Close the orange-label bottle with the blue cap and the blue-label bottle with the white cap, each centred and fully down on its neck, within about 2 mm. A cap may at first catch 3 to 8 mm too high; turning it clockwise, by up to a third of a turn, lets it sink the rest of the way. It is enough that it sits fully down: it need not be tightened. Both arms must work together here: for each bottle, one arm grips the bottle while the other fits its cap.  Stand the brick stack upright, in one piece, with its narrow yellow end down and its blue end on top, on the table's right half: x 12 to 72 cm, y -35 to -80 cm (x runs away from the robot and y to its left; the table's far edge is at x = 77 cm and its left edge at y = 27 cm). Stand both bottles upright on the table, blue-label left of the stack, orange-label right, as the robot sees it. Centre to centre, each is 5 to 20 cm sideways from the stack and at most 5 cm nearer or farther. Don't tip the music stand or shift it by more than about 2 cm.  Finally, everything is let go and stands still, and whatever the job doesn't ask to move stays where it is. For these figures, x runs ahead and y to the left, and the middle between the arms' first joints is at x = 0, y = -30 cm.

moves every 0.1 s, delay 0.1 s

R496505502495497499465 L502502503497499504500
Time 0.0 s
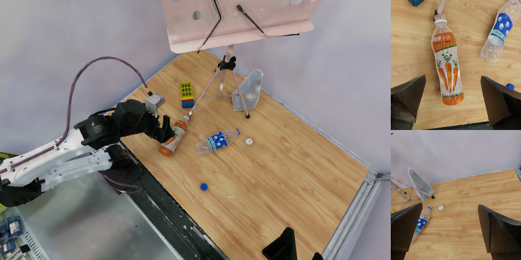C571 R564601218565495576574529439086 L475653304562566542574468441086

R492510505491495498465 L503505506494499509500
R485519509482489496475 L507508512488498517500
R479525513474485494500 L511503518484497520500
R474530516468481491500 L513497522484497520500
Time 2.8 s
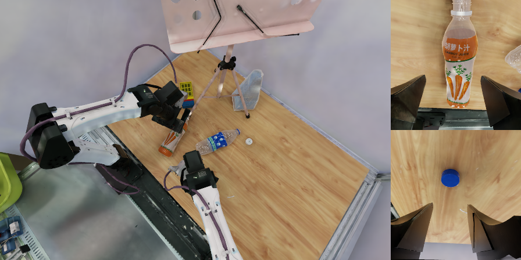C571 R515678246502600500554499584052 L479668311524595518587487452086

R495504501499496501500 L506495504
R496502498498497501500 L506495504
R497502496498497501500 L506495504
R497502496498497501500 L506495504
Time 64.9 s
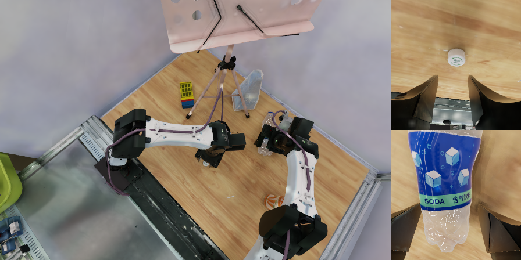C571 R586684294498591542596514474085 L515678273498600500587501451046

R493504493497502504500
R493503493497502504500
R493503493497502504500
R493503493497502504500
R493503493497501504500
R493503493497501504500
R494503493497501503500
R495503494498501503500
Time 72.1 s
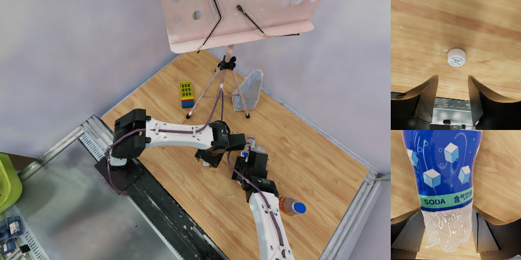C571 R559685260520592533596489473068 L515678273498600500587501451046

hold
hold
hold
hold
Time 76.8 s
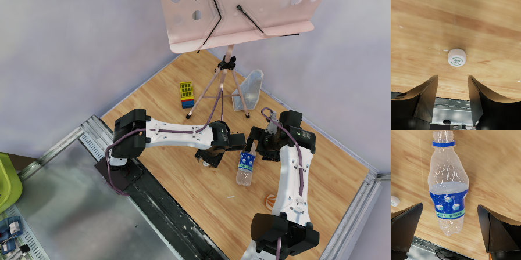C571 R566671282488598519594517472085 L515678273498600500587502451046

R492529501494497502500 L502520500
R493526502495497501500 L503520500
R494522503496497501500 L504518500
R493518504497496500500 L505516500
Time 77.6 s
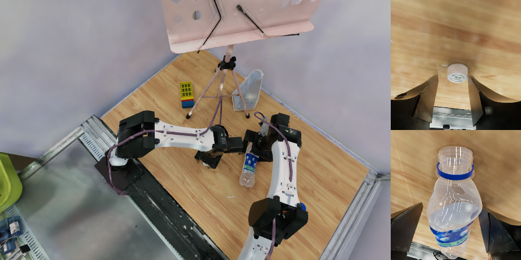C571 R566685282485598510594517472085 L514686273497600500587502451046

R495500500 L502504500
R495500500 L501504500
R495500499 L500503500
R495500499
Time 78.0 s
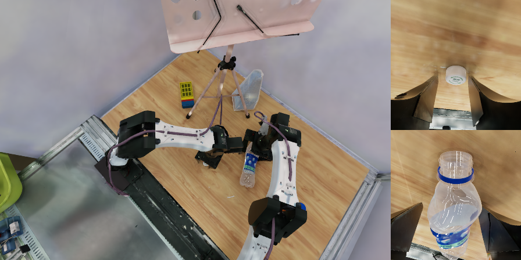C571 R566685283485598510594517472085 L515687273498600500587502451046

R495500499
R495500499
R495500499
R495500499
R495500499
R495500499
R496500500
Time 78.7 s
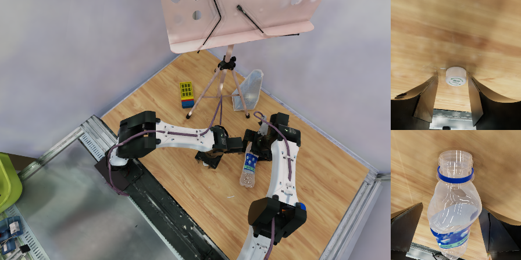C571 R565685283485598510595517473085 L515687273498600500587502451046

hold
hold
hold
hold
R499501500500500499479
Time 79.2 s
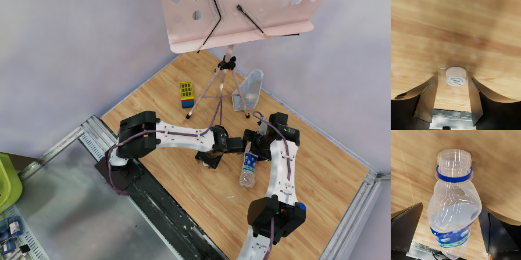C571 R565685283485598509595517474085 L515687273498600500587502451046

R500501500500500499479
R500501500500500499485
hold
hold
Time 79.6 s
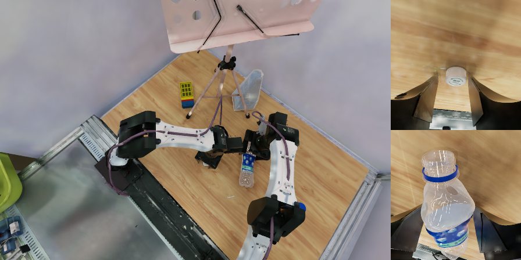C571 R564685283485598509595517474069 L515687273498600500587502451046

hold
R501500499499500495506
R501500499498500491500
R501500499496500485500
R502499498495501481500
R502498498495502480500
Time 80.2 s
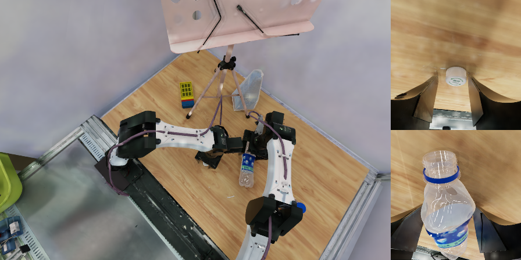C571 R564686283492599506596510475069 L515687273498600500587502451046

R503497498496503480500
R504497498497503484500
R504497498498504487500
R505497498499504492518
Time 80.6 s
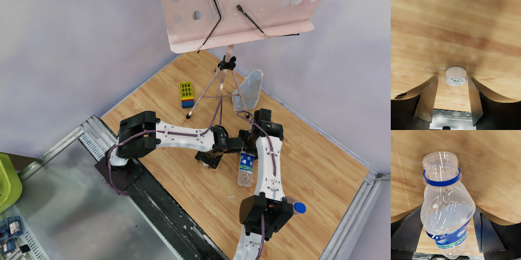C571 R563686283509600502597491478068 L515687273498600500587502451046

R507497497499505494518
R507497497500505496515
R506497498500504497500
R506498499501504498500
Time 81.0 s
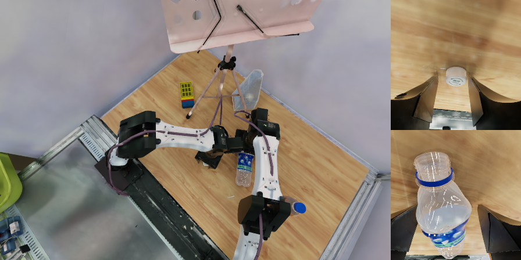C571 R563685283512599501597488477085 L515687273498600500587502451046

R505498498501504498500
R505498499501504498500
R504499497501504500500
R503499497502504503500
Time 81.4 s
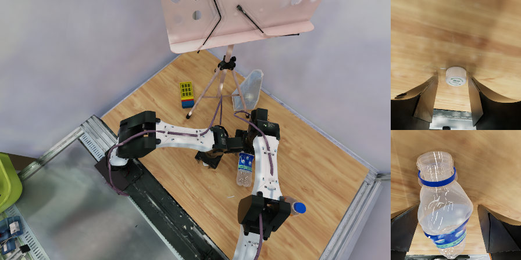C571 R563686283512599501597488477085 L515687273498600500587502451046

R502501496503504506500
R499500497504503508500
R498501497504503509500
R499501498504503509500
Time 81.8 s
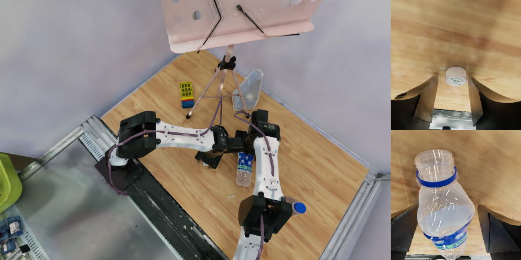C571 R562687282508600501597492476085 L515687273498600500587502451046

R499500499504502508500
R499500499503501506500
R500499499503501504500
R500498499502501503500
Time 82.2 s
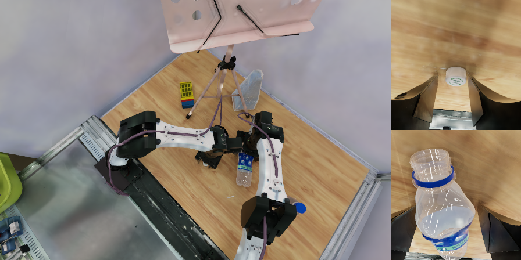C571 R562687282503600503597498475085 L515687273498600500587502451046

R501498499502501502500
R502498498
R502498498
R502498498
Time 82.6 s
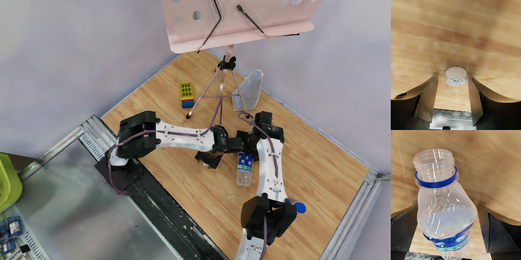C571 R562687282502600504597499475085 L515687273498600500587502451046

R503498498
R503497498
R502497498
R503497498
R502498498
R502498498
R503498498
R503498498
R502497498
R503497498
R503497498
R503497498
R503497498
R503498498
R503498498
R502498498
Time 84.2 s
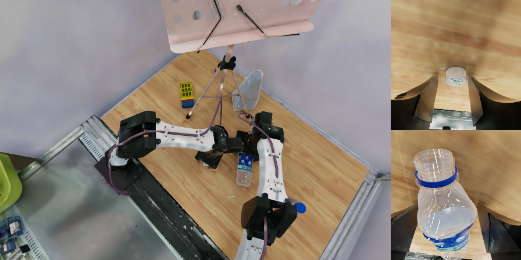C571 R562688282501600504597500475085 L515687273498600500587502451046

R502497498
R503497498
R503497498
R502497498501501501460 L501500500500500500460
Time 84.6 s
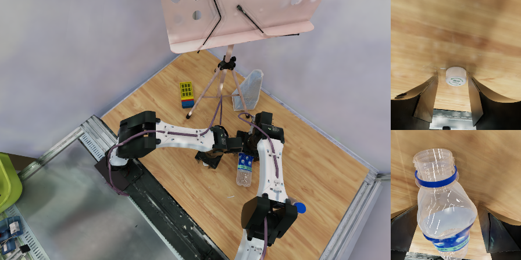C571 R562688282501600505597500475085 L515687273498600500587502451046

R503497498501501501460 L501500500500500500460
R502498498501501501460 L501500500500500500465
R503497498501501501460 L501500500500500500471
R503497498501501501460 L501500500500500500471
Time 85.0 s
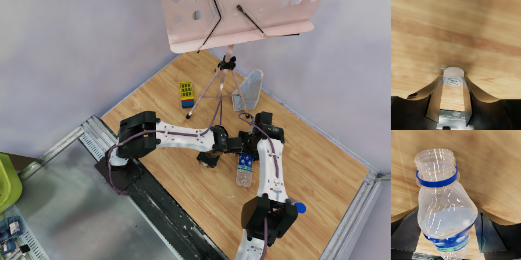C571 R562688282501600505597500475069 L515687273498600500587502451029

R503497498500501501460 L501500500500500500471
R502497498 L501487500499499499490
R502497499 L501475501
R503493499502501501490 L501449503498492495490
R504489500503501502490 L502424506496485491490
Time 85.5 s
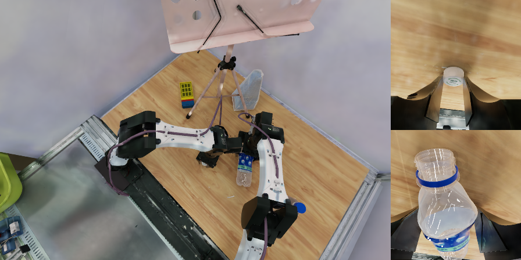C571 R562688282501600505597500475069 L514686273496600500587503451029

R504470501509498505490 L504404510493475485490
R503450500514495508490 L502397513490467482490
R500432501524491504490 L498401515486462482490
R497418506534488498490 L495407514484460483490
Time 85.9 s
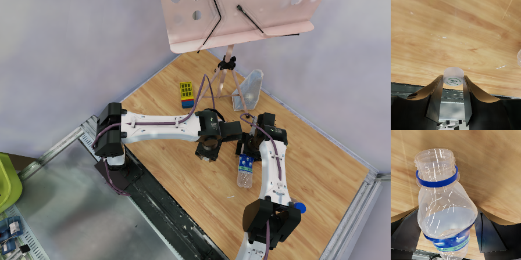C571 R561684280496600508597505478069 L515661277512599497594488470029

R490423510541486490490 L496409511481461483490
R487433518545486485490 L498408510480462482490
R486448523546487481490 L500413509480465483490
R483457526545488479490 L500420508481469484490
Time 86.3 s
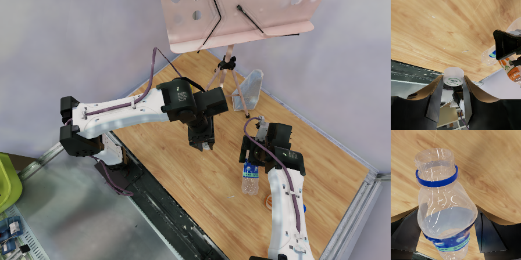C571 R558664276500593538599504490069 L514635282531595492595469508029

R485456527547490478490 L506445505483475487490
R488449526549492478490 L512467503485480489490
R489442525551493478490 L517489500488487493490
R488437525552494478490 L521501500491491494490
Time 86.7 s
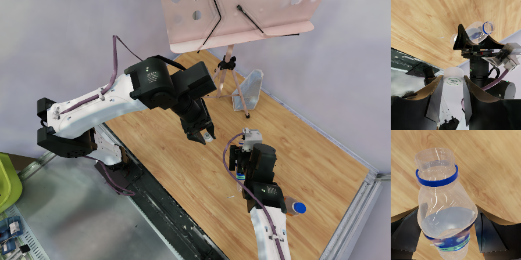C571 R550659276508574566599488502069 L514620284544589490586462535029

R487442527550494479490 L519504501494495494490
R487449527547495481490 L515504501496497495490
R488456528544497482490 L513498502497498495490
R488460527542498484490 L511496502498499495490
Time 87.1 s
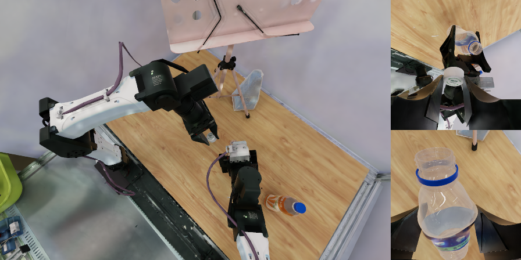C571 R543653279511541591594467504069 L517622284546588489583462541029

R488462526539499486490 L509496501498499495490
R490467524535500488490 L508497501498500496490
R493469519531502490490 L508497501498500496490
R495469515528502492490 L507497500498500496490
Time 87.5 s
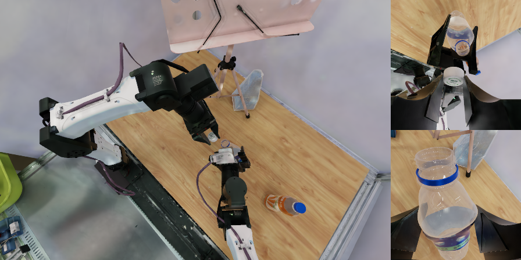C571 R539652285510519598590456500069 L518622284546588489582462542029

R497469511524502495490 L507497500498500496490
R498472508521502497490 L507497500498500496490
R500475504516503498490 L507496500498500496490
R501479501512502499490 L507496500498500496490
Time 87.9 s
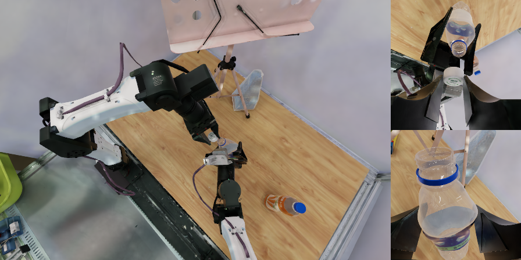C571 R537649288510504599587451493069 L518622284547588489582462542029

R502483499509502500490 L506497500498500497490
R503486499508502500490 L505497501498500497490
R503488499507502501490 L504498501
R503489499506502501490 L504498501
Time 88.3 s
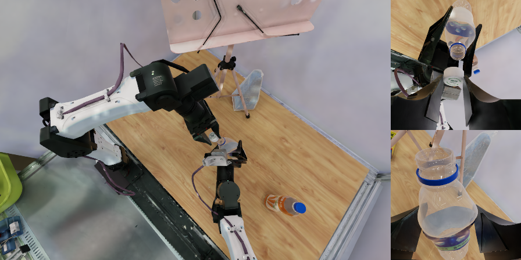C571 R536647289510499599586450491069 L518622284548587488582461542029

R503491498505502501490 L504498500
R503491498505502501490 L504497500
R503492498505502501490 L504497500
R502491498505502501490 L504497500
R502491498505502501490 L504497501
R502491498505502501490 L504497501
R502491499505502501490 L504498500
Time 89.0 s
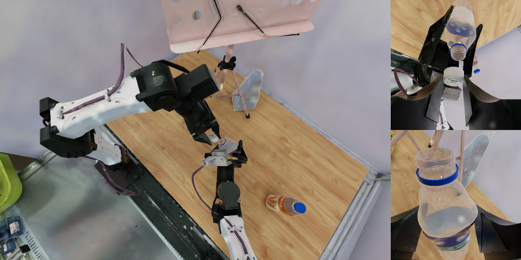C571 R537647289511499599586450490069 L519622284548587488582461542029

R502491499505501501490 L503498501
R501492499505501501490 L503498501
R501493499504501501490 L503499501
R501494499504501501490 L503499501
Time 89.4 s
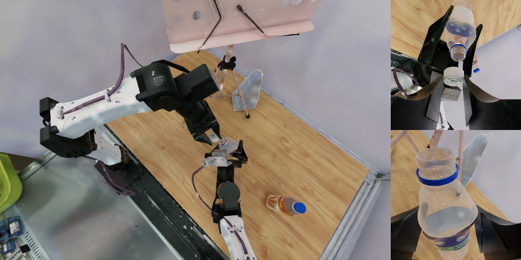C571 R537646289512498599586450489069 L519622283548587488582460542029

R501494499504501501490 L503499501
R501494499504501501490 L502499501
R501495499503501501490 L502499501
R501495499503501500490 L502499501
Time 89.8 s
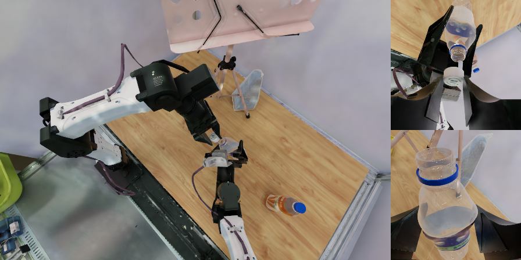C571 R537646289512497599586450488069 L519621283549586487582460542029

R501495499503501500490 L502499501
R501495499503501500490
R501495499503501501490 L502499501
R500495499503500501490 L502499501
R500496499 L502499501
R500496500
R500496500
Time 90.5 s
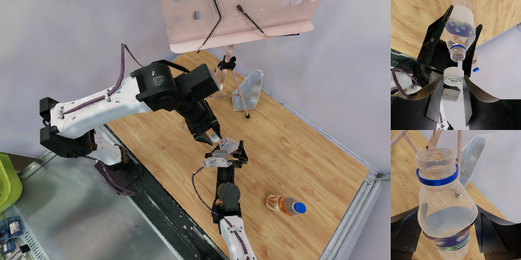C571 R537645289512496599586450488069 L519621283549586487581460542029

R500496500
R500496500
R500496500
R500497500
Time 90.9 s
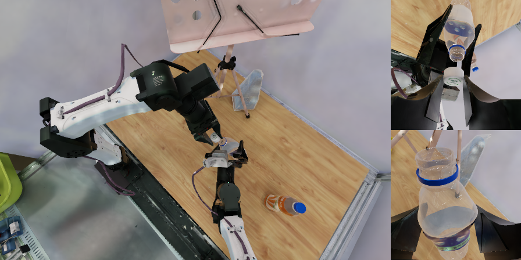C571 R537645289512496599586450487069 L520621283550586487581460542029

hold
hold
hold
hold
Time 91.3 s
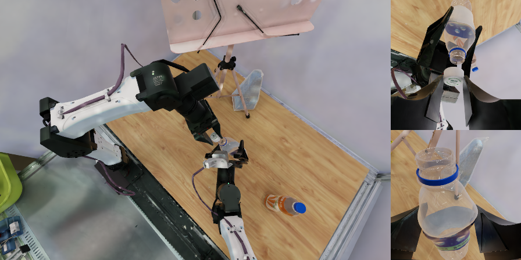C571 R537644288512494599586451486069 L520621284550586487581460542029

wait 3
L502503500
L505506500
L506508500
L508510500
L507511500
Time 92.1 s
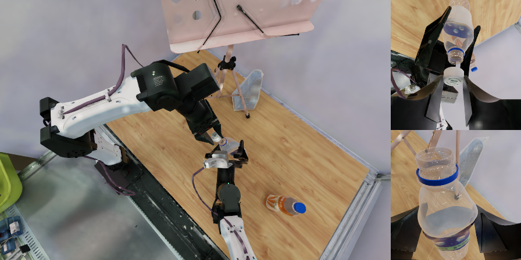C571 R537644289512494599586451487069 L520621284550585487581459542029

L508511500
L508513499
L507512499
L505511499
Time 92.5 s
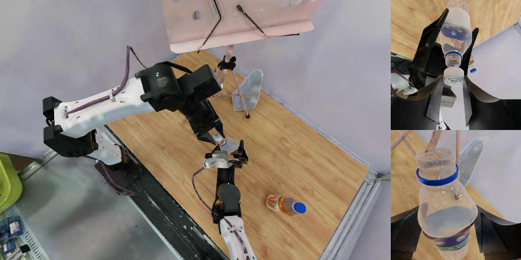C571 R537644289512494599586451487069 L522623284551585487580458543029

L503508499
L502507499
L502507498
L502507498
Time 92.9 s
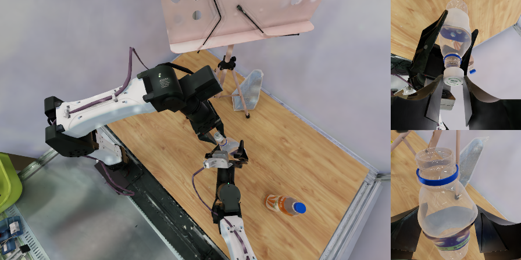C571 R537644289512494599586451487069 L523623285551585487580458543029

L502507498
L501507498
L501507498
L501507498
L501507498
L501507498
L501507498
L501506498
L502506498
L502505499
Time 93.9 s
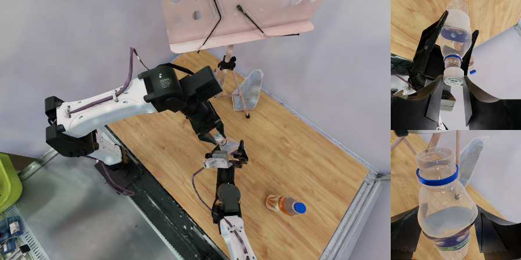C571 R537644289512494599586451487069 L523624285551585487580459543029

L502505498
L501504498
L501504498
L501504498
L501504498
L501504498
L501504498
L501504498
L501503498
L500502499
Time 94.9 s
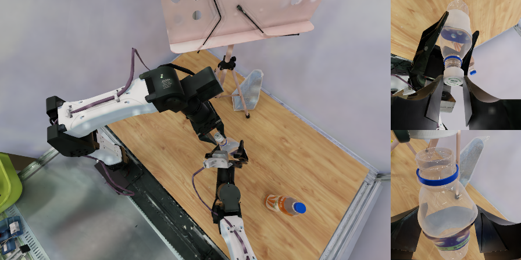C571 R537644289512494599586451487069 L523625284550586487581459543029

L500501500
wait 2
L501502500
L501504499
L503507498
L504507498
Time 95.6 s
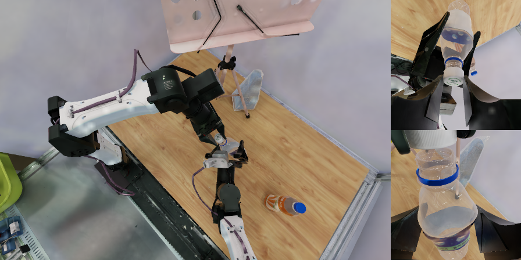C571 R537645288512494599586451487069 L523626284549586487581460543029

L505507499
L506506500
L505509500
R500498500 L505509500
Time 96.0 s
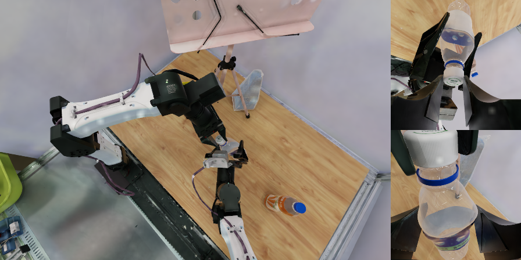C571 R537645288512495599586451487069 L525628283550586486581460543029

R500498500 L504507500511516498490
R500496501 L504505500522533496490
R500494501 L504505500531549493490
R499489502504500500490 L504502500536558491490
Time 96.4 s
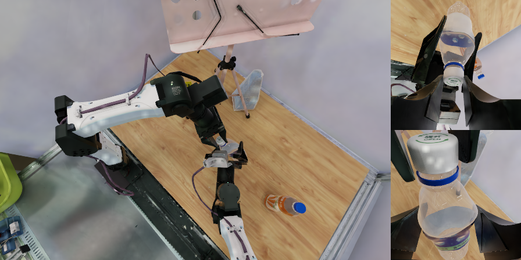C571 R538648288513498599586450488069 L526631283549586487585456528029

R497486502505499500490 L501498499539563490490
R494484502506498500490 L499497499540565490490
R494484503506497500490 L498497499540566491490
R493484503506497500490 L497497499540566491490
